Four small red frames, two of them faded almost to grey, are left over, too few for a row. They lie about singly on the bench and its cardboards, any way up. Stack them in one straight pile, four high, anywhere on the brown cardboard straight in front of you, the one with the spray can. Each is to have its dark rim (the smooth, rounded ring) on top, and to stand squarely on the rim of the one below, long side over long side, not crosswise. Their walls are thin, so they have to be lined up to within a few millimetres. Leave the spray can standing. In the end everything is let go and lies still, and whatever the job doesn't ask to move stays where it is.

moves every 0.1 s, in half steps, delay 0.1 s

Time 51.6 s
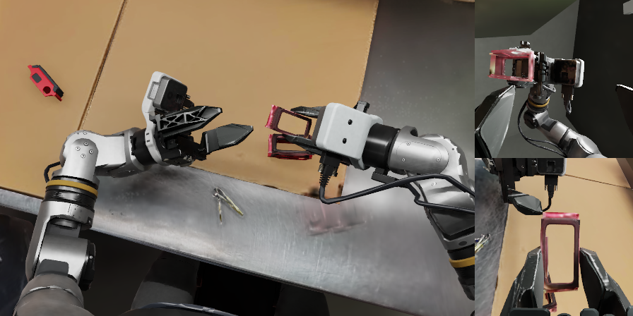C577 R516648298424554536527476593028e569625238 L500640296588455514455411498079e447648254

R508530497475492467490 L483496506
R508528499478494471490 L481492507
R508528499480494472490e482492533 L481492509
R508516501487498481490 L485494506e484490504
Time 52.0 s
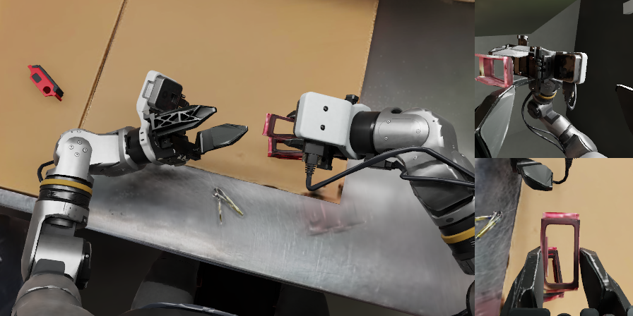C577 R516654297435573521516485598028e567621245 L498639296589456514456410499079e445648254

R508512503490498483490 L485494506e482490504
R508510503489498481490 L485494506
R505508505492498485490 L489494506
R506510503492498487490 L487494506
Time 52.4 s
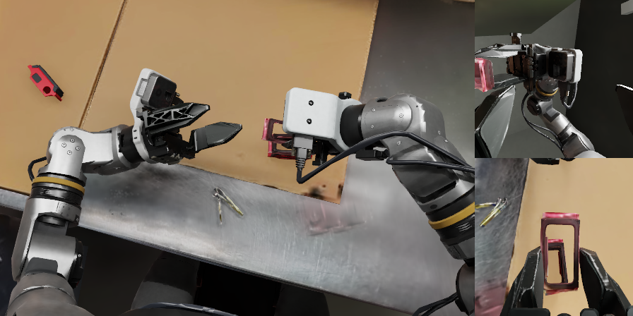C577 R516656297441579516512489599028e565620249 L497639296589456514456410499079e444647255

R506510503490498487490 L487494506
R505504505494498489490 L489496506
R505504505494498489490 L491494507
R506506503494498489490 L491494507
